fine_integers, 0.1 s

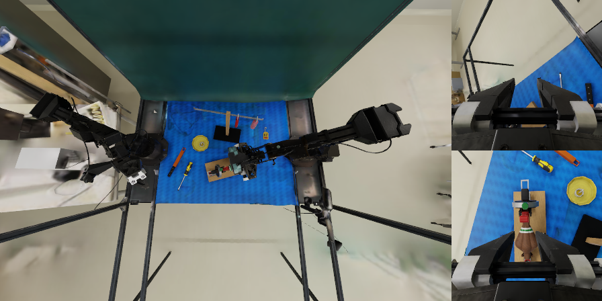R -109 -33 218, -15 54 -83, 97 25 -1, 32. L -193 330 277, -74 -22 -64, 38 65 -66, 31. Camera -158 7 802, 20 0 -98, 1 -100 0
-10907,-3266,21828,-16081,-20718,-4819,3247,-19272,32982,27692,-8472,-22056,6762,3052

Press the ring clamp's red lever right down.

-11210,-2760,21926,-15979,-20778,-4823,3330,-19259,32978,27707,-8457,-22066,6740,3162
